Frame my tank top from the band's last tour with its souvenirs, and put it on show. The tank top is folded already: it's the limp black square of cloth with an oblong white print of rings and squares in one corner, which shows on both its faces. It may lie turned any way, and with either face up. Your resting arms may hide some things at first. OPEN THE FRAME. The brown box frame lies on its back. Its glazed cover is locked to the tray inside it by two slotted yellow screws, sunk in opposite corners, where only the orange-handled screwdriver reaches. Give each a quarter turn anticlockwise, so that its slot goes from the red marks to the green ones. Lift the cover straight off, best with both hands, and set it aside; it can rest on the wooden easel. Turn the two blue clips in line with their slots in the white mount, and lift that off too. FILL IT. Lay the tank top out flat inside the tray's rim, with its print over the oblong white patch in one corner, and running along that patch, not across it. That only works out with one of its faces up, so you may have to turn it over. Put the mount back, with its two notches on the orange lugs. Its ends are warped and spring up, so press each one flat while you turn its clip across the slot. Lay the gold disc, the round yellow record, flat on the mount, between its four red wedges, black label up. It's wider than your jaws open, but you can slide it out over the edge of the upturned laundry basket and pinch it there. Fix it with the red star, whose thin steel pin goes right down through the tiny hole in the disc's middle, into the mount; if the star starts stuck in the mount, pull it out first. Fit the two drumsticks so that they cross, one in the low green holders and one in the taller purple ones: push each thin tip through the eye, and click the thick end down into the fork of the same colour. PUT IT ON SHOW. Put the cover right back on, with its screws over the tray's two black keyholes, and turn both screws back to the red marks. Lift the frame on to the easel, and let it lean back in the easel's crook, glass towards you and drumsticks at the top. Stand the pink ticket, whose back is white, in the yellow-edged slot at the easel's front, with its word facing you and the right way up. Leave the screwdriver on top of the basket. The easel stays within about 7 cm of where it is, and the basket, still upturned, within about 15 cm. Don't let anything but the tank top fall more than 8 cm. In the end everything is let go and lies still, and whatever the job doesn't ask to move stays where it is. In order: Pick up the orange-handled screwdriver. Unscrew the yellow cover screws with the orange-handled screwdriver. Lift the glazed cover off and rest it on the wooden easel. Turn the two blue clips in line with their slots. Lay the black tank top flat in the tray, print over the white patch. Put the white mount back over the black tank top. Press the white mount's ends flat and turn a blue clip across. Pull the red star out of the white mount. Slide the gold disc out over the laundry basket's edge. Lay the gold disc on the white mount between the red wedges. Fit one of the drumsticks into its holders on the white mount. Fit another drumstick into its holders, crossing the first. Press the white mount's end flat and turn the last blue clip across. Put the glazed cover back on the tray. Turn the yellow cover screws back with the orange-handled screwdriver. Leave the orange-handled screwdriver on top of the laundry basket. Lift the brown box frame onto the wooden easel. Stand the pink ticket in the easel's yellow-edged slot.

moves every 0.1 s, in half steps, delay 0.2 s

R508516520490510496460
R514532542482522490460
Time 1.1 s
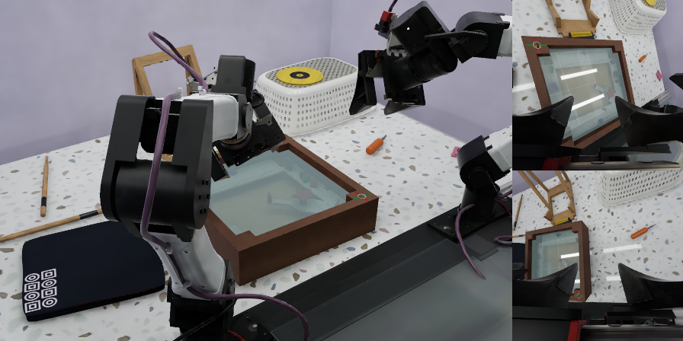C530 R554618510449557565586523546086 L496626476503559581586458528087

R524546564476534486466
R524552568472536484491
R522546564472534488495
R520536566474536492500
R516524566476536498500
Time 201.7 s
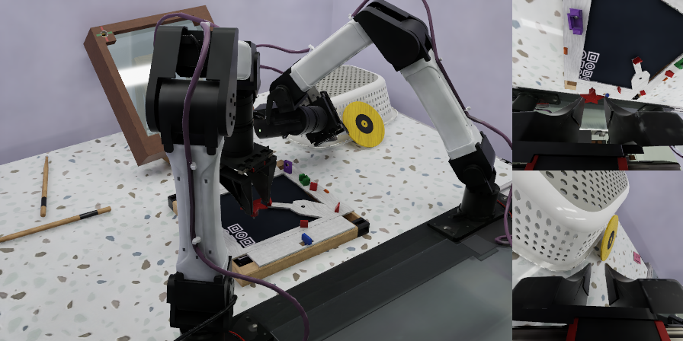C530 R548651550551533579576438478029 L499639459502600502564497577040

R512490504508498484500
R514484504508498484500
R514482504508496484500
R516484502506496484500
R518484502506496484500
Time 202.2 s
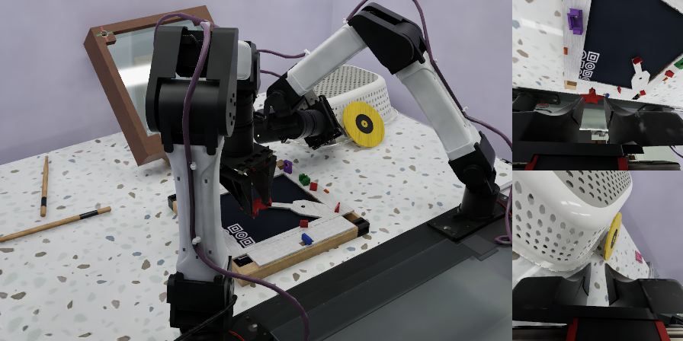C530 R547653550551533579575438477029 L499639459502600502564497577040

R516486502506496484500
R514490500504498486500
R512494500502498490500
R508498498500498494500
R504498500
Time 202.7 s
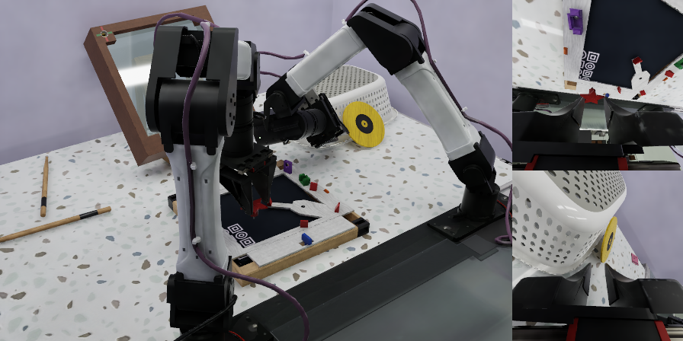C530 R549651551552528581572434476029 L499639459502600502564497577040

hold
hold
hold
R496498500
R496498500
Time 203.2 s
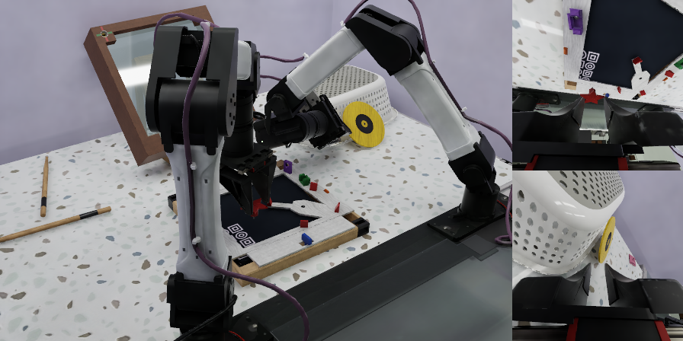C530 R550651551552527581570433476029 L499639459502600502564497577040

R496496500
R496496500
R498496500
R498496500
R506498506502504504500
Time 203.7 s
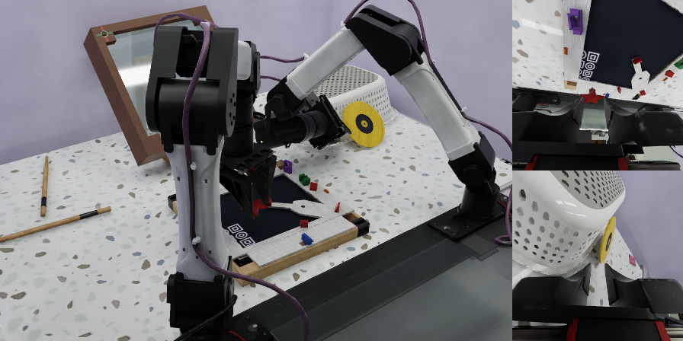C530 R550651551552527581570433477029 L499639459502600502564497577040

R512498512502506504500
R520502516500508502500
R524504520500510502500
R524504520500510502500
R520502516500508502500
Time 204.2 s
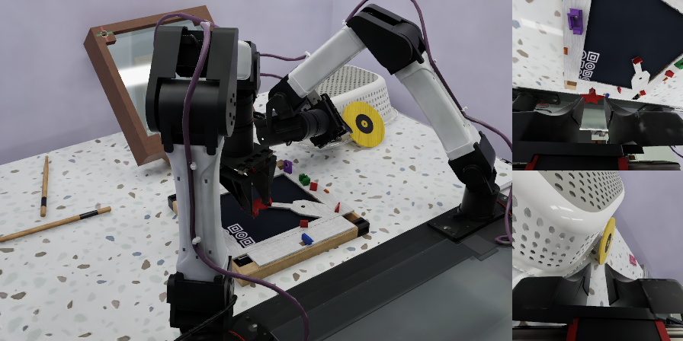C530 R552651553554527580570434474029 L499639459502600502564497577040

R516502514500506500500
R516502512500506500500
R516502512
R516502512500506500500
R512502510
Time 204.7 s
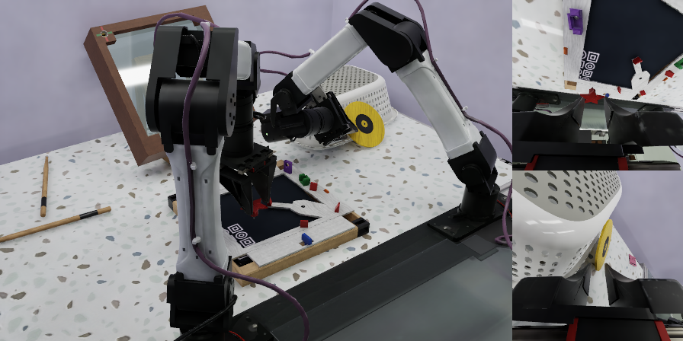C530 R555652555557527577570434471029 L499639459502600502564497577040

R506500506
R502500504
hold
hold
R500500502502502500470
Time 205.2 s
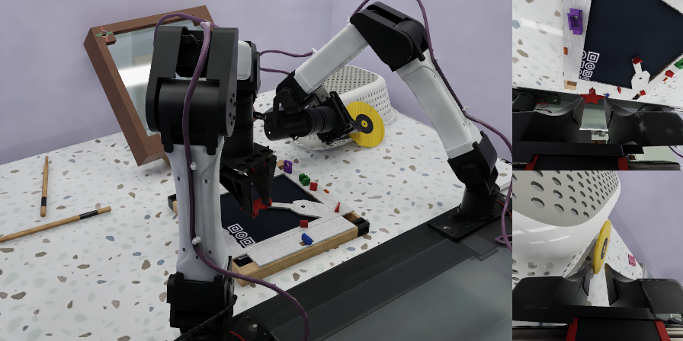C530 R557652556559527576569434470029 L499639459502600502564497577040

R500500502500502500470
R500500502500500500482
R494510504502502510495
R490514504502504512500
R490514504502504512500
